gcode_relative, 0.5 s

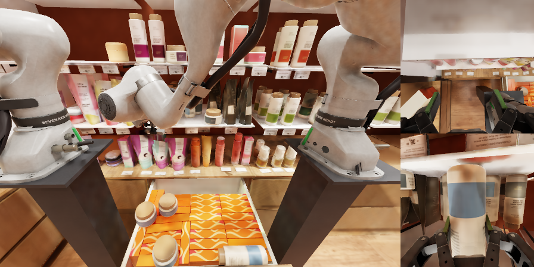R 236 121 654, 92 -30 -26, 29 95 -5, 57. L 137 683 956, 49 -1 -87, 1 -100 2, 91. Camera -427 -3 851, 89 -3 -46, -2 -100 1

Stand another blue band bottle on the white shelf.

T1 G91 G1 X54.0 Y-13.6 Z0.0 A-0.1 B0.2 C0.0 S17.3
T2 G91 G1 X0.0 Y0.0 Z0.0 A0.0 B0.0 C0.0 S90.8
